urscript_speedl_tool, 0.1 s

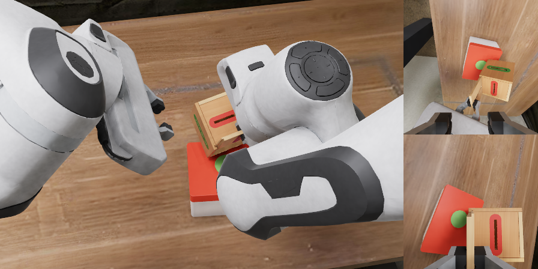R 67 641 479, -18 90 40, -38 -44 81, 6. L -57 552 435, 61 77 19, -29 0 96, 33. Camera 866, 0 80 59, 100 0 0

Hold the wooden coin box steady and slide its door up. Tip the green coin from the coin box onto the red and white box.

speedl(in_tool([0.003, 0.005, 0.002, 0.02, -0.01, -0.01]), a=5) # right
rq_move(255) # right
speedl(in_tool([0.000, 0.000, 0.000, 0.00, 0.00, 0.00]), a=5) # left
rq_move(144) # left
